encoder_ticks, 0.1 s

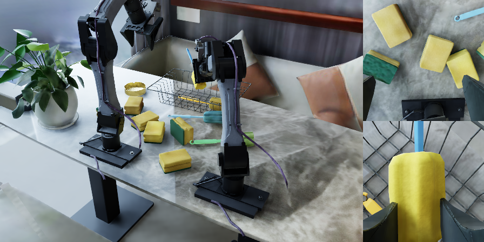R joints 34 124 88 8 -11 -5, 483 124 107, 63 64 -45, 71 -70 -1, 34. L joints 10 86 110 -88 6 10, 274 266 306, 45 -3 -89, -3 -100 2, 87. Camera -791 -494 757, 75 42 -52, 48 -87 0
2432,3455,3053,2138,1928,1991,34,2165,3025,3304,1045,2119,2159,87

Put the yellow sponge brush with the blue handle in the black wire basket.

2462,3521,3094,2205,2027,2042,22,2165,3025,3304,1045,2119,2159,87
